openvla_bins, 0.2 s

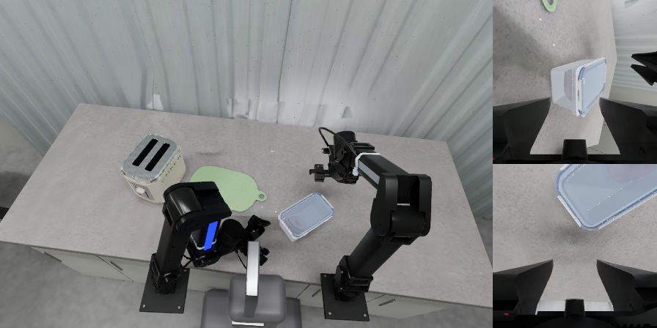R 290 55 972, 0 34 94, -100 -6 2, 60. L 55 213 918, 73 -12 67, 42 -70 -58, 59. Camera 984, 2 -57 -82

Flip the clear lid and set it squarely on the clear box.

done
